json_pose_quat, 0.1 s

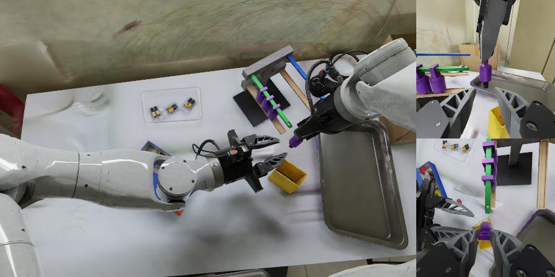R 331 -259 201, 7 26 -96, 40 -89 -21, 19. L 318 -211 154, 25 -95 -20, -96 -26 4, 29. Camera 102 -4 864, 34 -6 -94, -12 -99 2
{"right": {"position": [0.331, -0.259, 0.201], "rotation": [0.120, -0.970, -0.200, -0.061], "gripper": 0.019}, "left": {"position": [0.318, -0.211, 0.154], "rotation": [0.396, 0.623, -0.462, 0.492], "gripper": 0.029}}

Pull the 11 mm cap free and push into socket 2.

{"right": {"position": [0.331, -0.258, 0.203], "rotation": [0.120, -0.970, -0.202, -0.062], "gripper": 0.000}, "left": {"position": [0.317, -0.211, 0.154], "gripper": 0.030}}
